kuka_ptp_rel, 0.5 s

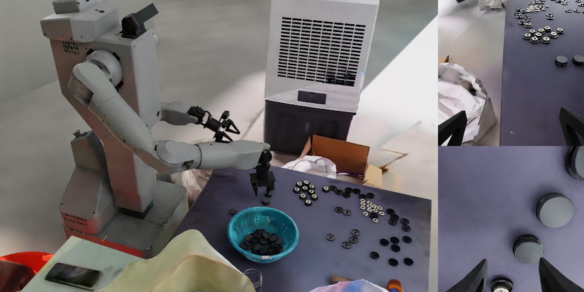R joints -62 -19 86 64 18 -20 72, 652 -5 50, 2 -1 -100, 89 46 1, 47. L joints -31 4 3 -125 3 26 1, 442 248 142, 92 -1 -38, -2 -100 -2, 89. Camera 977 -1451 1307, -28 78 -56, 94 34 0

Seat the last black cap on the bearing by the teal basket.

R: PTP_REL {A1 -1.76, A2 -9.06, A3 5.06, A4 16.03, A5 6.37, A6 -7.12, A7 2.39}
R: GRIP(48.2)
L: GRIP(89.3)
